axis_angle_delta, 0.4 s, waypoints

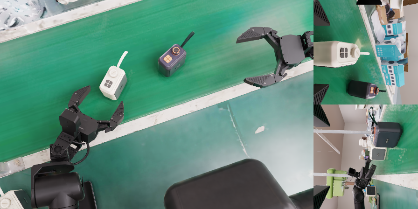R 372 -237 197, 19 98 -9, -98 19 -4, 108. L 445 123 57, 66 -65 -37, -70 -71 0, 108. Camera 150 63 973, 22 -8 -97, -32 -95 0

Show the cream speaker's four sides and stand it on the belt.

right position: 0.0 0.0 0.0
left position: -2.7 2.9 3.6; rotation: 0.83 -0.53 0.19 0.3; gripper: 10.7
